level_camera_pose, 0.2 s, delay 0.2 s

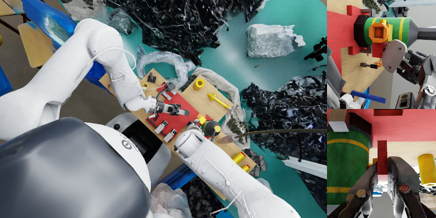R 163 839 -10, 26 92 28, -73 0 68, 11. L 101 826 55, 95 27 -16, 24 -96 -18, 99. Camera 985, 0 100 8, 100 0 0
R541710248526592528427500568011 L525706264595527484524404482099

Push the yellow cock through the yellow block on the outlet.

R541710248526592529427499568026 L525706264595527484524405482100
